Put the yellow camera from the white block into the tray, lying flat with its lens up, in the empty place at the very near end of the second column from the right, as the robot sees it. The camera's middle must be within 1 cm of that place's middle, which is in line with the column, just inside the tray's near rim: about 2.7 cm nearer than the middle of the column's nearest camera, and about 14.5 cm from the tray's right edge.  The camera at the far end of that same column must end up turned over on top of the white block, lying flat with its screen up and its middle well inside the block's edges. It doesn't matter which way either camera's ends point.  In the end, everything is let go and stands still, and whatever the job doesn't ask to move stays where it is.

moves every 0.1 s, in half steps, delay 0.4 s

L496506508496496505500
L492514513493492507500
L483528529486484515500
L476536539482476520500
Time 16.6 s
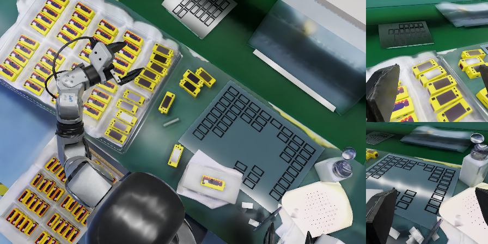C580 R563697224521527594597504477080e513704178 L466704331580529552556495417080e428707266

L473542545477474523500
L470546545475472524500
L468546546475472524500
L468550541474472525500
L468544539475474524500
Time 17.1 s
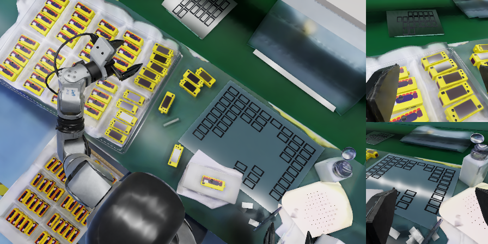C580 R563697224521527594597504477080e513704178 L464708335572540556564494423080e428705269

L470538535480476524500
L476532529484480519500
L484520519491486511500
L484514516492490510500
L486510515494490509500
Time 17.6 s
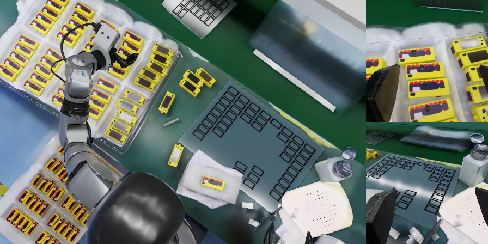C580 R563697224521527594597504477080e513704178 L458717344552561559578494438080e431700277

L489508515494490509500
L489508515496490508500
L487506516496492508500
L487506516496492508500
L489504515496492508500
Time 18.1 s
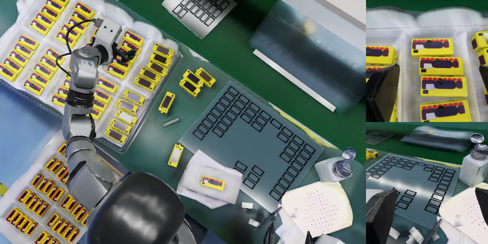C580 R563697224521527594597504477080e513704178 L456722347542570558584495445080e433698282

L492500513499494506500
L494494509
L495492506
L497490507
L497490507
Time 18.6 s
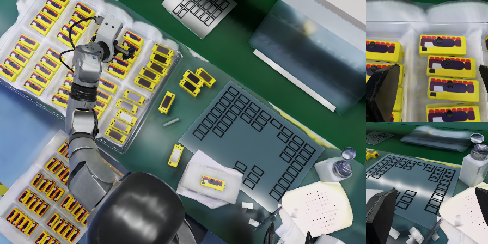C580 R563697224521527594597504477080e513704178 L454725349536575556586497450080e435696284

L497490507
L498492504
L499496503
hold
hold
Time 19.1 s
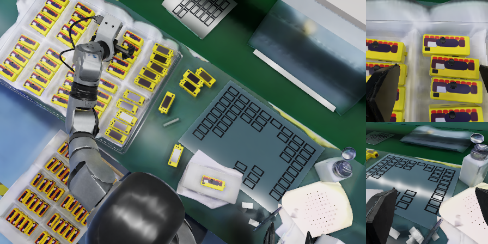C580 R563697224521527594597504477080e513704178 L454725350534575556587497451080e436696284

hold
hold
L507502503500502500493
L513504508500502500493
L526508516500504500500
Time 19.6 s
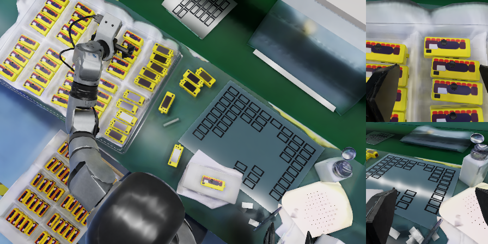C580 R563697224521527594597504477080e513704178 L453724350534575557587498451080e436695285

L536514521500506500500
L529516514
L521524512
L518526512
L518524509
L512518507
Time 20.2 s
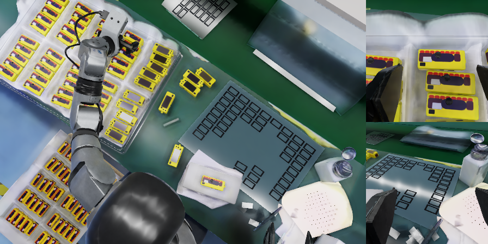C580 R563697224521527594597504477080e513704178 L458725353535575557586498449074e439694287

L511518505
L511516505
L509514503
L512508499500502500495
L517504496500504500495
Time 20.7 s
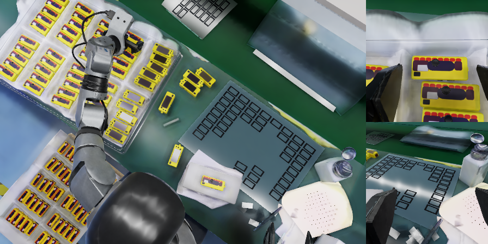C580 R563697224521527594597504477080e513704178 L460729355535575556586498449074e442694288

L517502493500504500495
L515502494
L509506496
L507512495
L507512495
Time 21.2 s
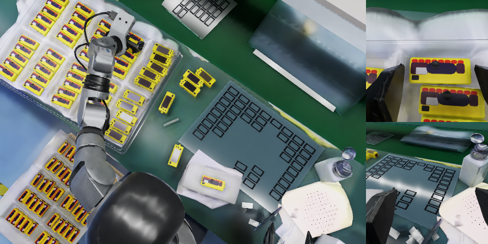C580 R563697224521527594597504477080e513704178 L461731356534575556586499449070e443695288

L505512497
L505510497
L505508497
L504508495497500499478
L504508495497500499479
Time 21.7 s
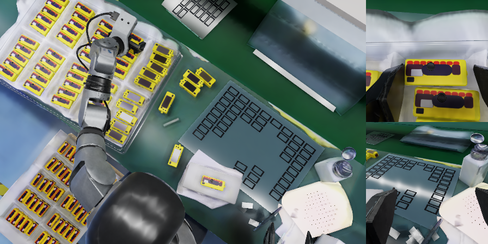C580 R563697224521527594597504477080e513704178 L462731356535575556585500448068e443695288

L504506495499500498487
L505506497499500498487
L505504497499502498487
L504504495
L504504495
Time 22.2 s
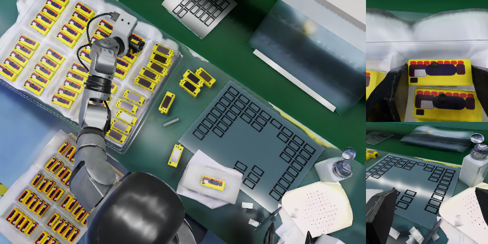C580 R563697224521527594597504477080e513704178 L462732356534575557586500448060e444695288

L502504496
L501504497
L501504497
L501504497
L501504497
hold
R498500504501498502470 L502498499
R495500506502496506470 L503492501
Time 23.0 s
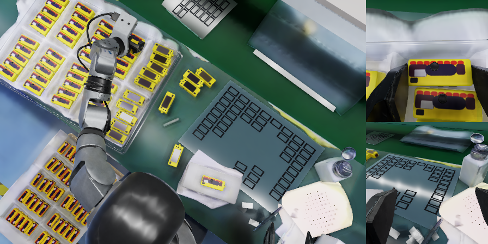C580 R563697224521527594597504477080e513704178 L462732356534575557585500448060e443695288

R487498516503488512482 L503482501
R481494525507484517500e515482480 L504470502
R475492531510478522500e518480480 L501456504
R474492533510478525500 L500440510
R475492534511478524500 L502424499515508494490
R474492533510478525500 L508420483524520486490
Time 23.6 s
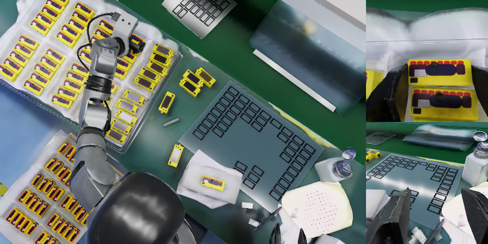C580 R562697225518527595598507480051e514704177 L462732355535576555585499447060e443695288

R474492533510478525500 L514420464530530480490
R471492532510476525500 L521416456535532476490
R471492532510476525500e524490500 L525418451536532475490
R473492531510476525500e523490499 L528418452536530475490
R474492533510478525500 L530424452536532475490
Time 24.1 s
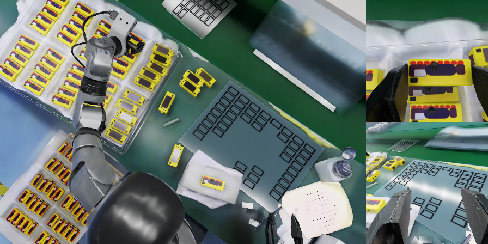C580 R557696232499523597597524496050e519702176 L463723351542573554581497441060e439695286

R475492531511478526500 L532430454535530476490
R475490531510478525500 L535440452535530476490
R474490530510478525500 L537442451535530476490
R472490529510476525500 L538444452536532478490
R473490531510476525500 L538450452534532479490
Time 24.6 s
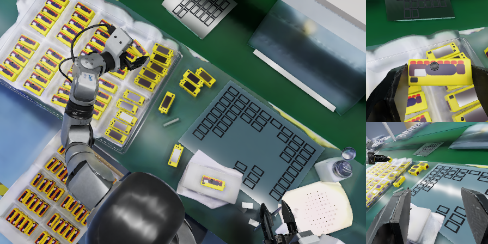C580 R552695240480514597591540513050e524701177 L469713338567553552563496423060e431702276

R473490531510476525500 L540452453534530479490
R474488530510476525500e523498516 L541456450533530477490
R473488528510476525500e521498517 L543458449533530477490
R474488530510476525500 L541460447533532477490
R475486531511478524500 L545462445531532479490
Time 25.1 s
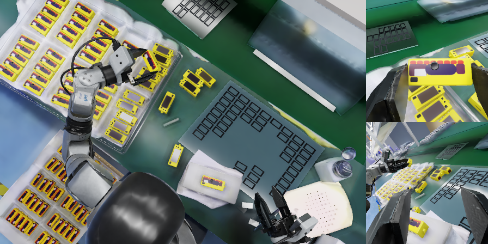C580 R547694247463503593579554529050e529702182 L479706327586531541542503409060e431707268

R474488530510478525500 L544462443531532479490
R472488529510476525500 L544466443530532480490
R473486528511476524500 L542468445530532480490
R474486530511476524500 L542466445530532477490
R474486530511476526500 L544466443530532477490
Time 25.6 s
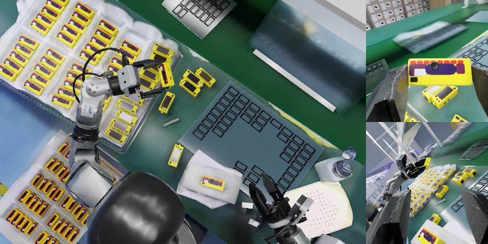C580 R542693253449491586563564544050e533703188 L489699315597508523521517404060e434711262

R474486530511476526500e514500531 L545466442529532475490
R473488528510476525500e513498530 L543468442529532478490
R476484529511476524500 L543470442529532478490
R477482530513478523500 L543470442529532478490
R476484529513476525500 L543470442527532476490
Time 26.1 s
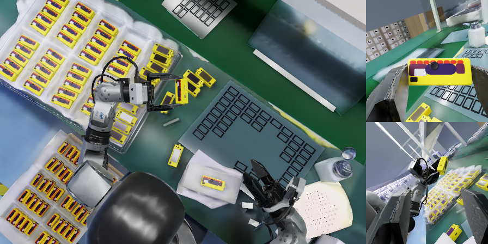C580 R537691260439476576542571557050e535705195 L499693303600491497500533406060e440714261

R476484529513478523500 L543472442527532476490
R479486526512478521500 L540474446524530479490e526494524
R481490522510482518500 L535478452522526483490e517492525
R485492520507484514500e511492524 L526480460518522483490
R489490512506490508500e513490513 L516482477510512486490
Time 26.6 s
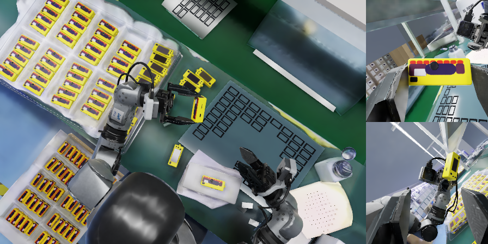C580 R532690266434459563519572566050e537705203 L509688291593478470485552416060e448715263

R492486510507492507500 L514484481509510489490
R492484510507492507500 L512484482508510490490
R492484510507492507500 L514484481509510489490e504492519
R491484508508492509500 L510486483508508490490e496492519
R493484507509494506500 L508486487506506491490
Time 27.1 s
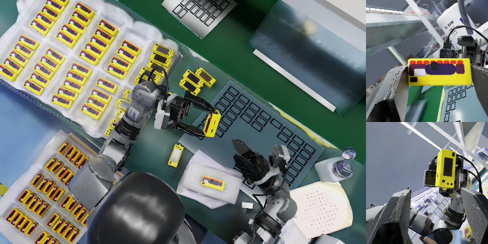C580 R528690271433450555504572570050e538704209 L516685282584475452477564427060e453714267

R495484506508494504500e511490509 L508482490505506489490
R495486506507494503500e513488508 L505484494503504491490
R495484506508494504500 L505484494503504491490
R496484508508496504500 L506484491504504492490
R499484506508496504500 L504486492504504492490e499492516
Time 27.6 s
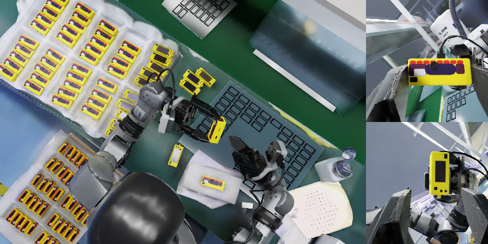C580 R527689272433446551498571571050e538704211 L518684279580475445474568432060e454712269

R498484504507496503500 L502488496503502493490e495494513
R499484503506498501500 L500488500500500493490
R498484501507498500500 L499484503500500493490
R498484501507498500500 L499484503500498493490
R498484501507498500500 L499486503501498494490
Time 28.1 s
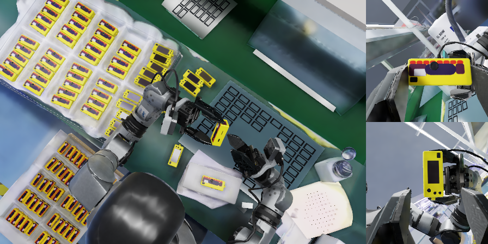C580 R526689273433444550494570571050e539703212 L519683277577475441473571435060e455712270

R500488500 L499490503
R500492500 L498494501
R498496501 L498496501
R498498501
hold
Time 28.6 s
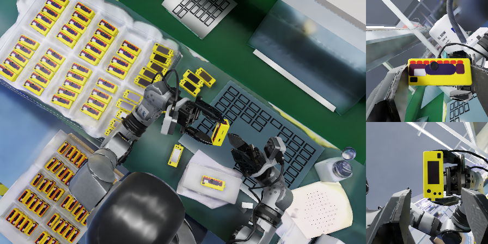C580 R526688273433444548494569572050e539703213 L520682277577474442474571434060e454711271

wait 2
R492492506
R485484513
R475472520
R471466525498500501500
R475472520
R485480513
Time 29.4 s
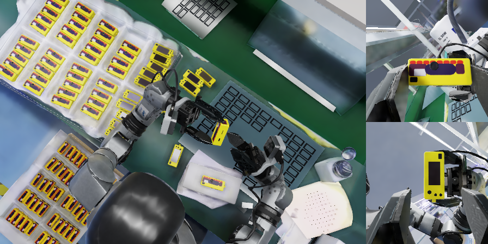C580 R525687274433443547494568573050e539703213 L520682277577473442475572435060e454711272

R493490507
R495492506
R497494502
R498496501
hold
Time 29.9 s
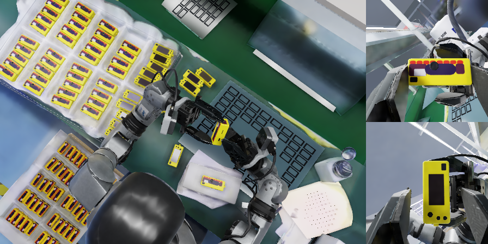C580 R520682278433443547493568573050e537704216 L519682277577473442475572435060e454711272

hold
R500500500500502500460
R500500500500502500460
R502500499501500502473
R503500498499500503486
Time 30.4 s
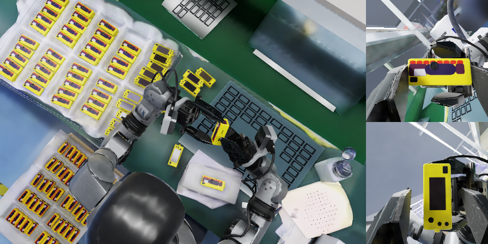C580 R519681279433443547493568573050e537704216 L519682277577473442475572435060e454711272

R502500499499500503486
R502500499499500503486
hold
hold
hold
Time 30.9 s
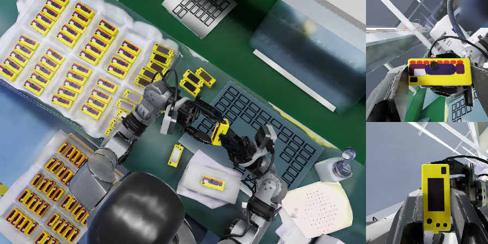C580 R519681279433443548494568573025e536704216 L519682277577473441475572435060e454711272

hold
L500500500500500500522
L500500500500500500522
L500500500498500501515
R498504504
R498504504
R498504504
hold
R503504498498502489490 L490506507503502505500
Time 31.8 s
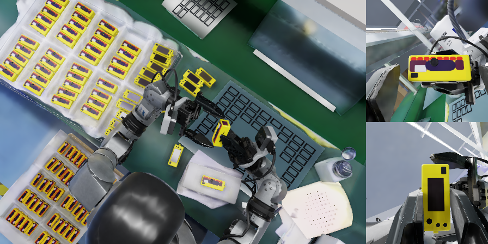C580 R519680278434441547492568573025e536705216 L519682277577473442476572435079e454711272

R509504492499502484490 L479510515507504507500
R518502483497502471490 L465518519517508518500
R522502475497504463490 L462520519523510523500
R527500472496504459490 L472520505526512528500e460462544
R528500471498504458490 L486518490526512531500e462460543
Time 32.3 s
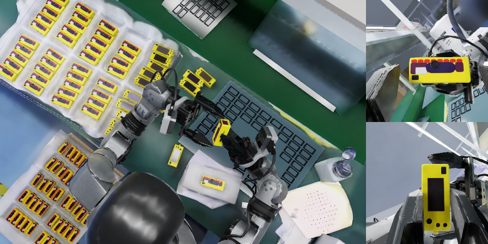C580 R520681279433444549495569572025e537704215 L519682278577475441474572436079e453710273

R528504474495504457490 L498518472527514532500
R528502474495506457490 L506514467528514530500
R528504474495506457490 L507518468529512531500
R528504474498506458490 L507520468530510533500e494456533
R531508474495506457490 L506522469531510535500e495450535
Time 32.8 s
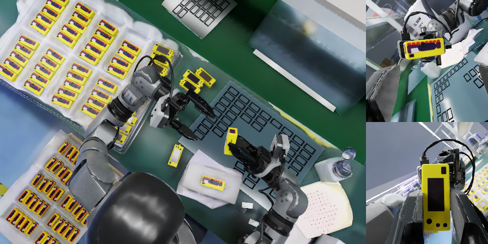C580 R526683274422468553518571569025e544698210 L512687279574503433454575453079e446704281

R532510476497508456490 L507520471530510533500
R532512476497508456490 L509518467527510532500
R532512476497508456490 L507520471528508534500
R532510476497508456490 L506522474529508536500
R533510477497508456490 L506522477531508535500e533444526
